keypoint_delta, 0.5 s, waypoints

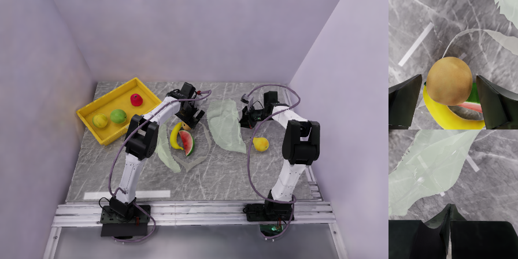R 262 904 569, -74 61 26, 51 27 82, 0. L 3 925 590, 34 90 25, 70 -7 -71, 80. Camera 970, 3 86 51, 100 -4 0

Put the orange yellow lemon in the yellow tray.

R500500500 L500510499499502493493502500
